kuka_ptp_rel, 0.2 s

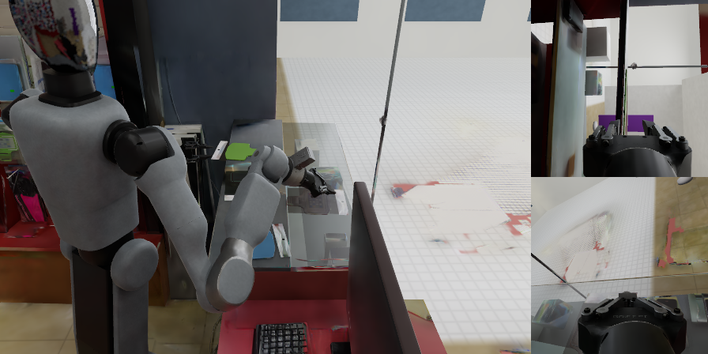R joints -77 47 46 125 100 -20 69, 484 -482 102, 74 -36 -57, -64 -62 -45, 0. L joints 42 -48 9 -67 -126 36 21, 646 133 24, 63 -77 -3, 0 -3 100, 38. Camera -588 -895 765, 75 46 -48, 53 -85 0

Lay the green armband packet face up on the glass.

L: PTP_REL {A1 -3.32, A2 -2.51, A3 3.28, A4 4.05, A5 1.06, A6 -0.68, A7 2.42}
L: GRIP(25.3)
